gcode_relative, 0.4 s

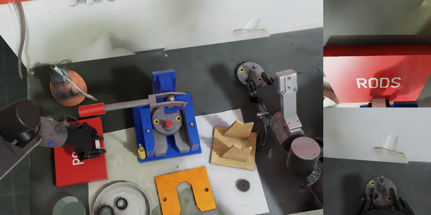R 547 -294 49, 92 7 -37, 8 -100 0, 30. L 432 138 46, 1 -50 -86, 100 2 0, 26. Camera 170 21 918, 36 -6 -93, -15 -99 0

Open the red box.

T1 G91 G1 X0.0 Y0.0 Z0.0 A0.0 B0.0 C0.0 S30.1
T2 G91 G1 X0.3 Y24.5 Z49.4 A-1.0 B0.2 C-0.3 S21.8
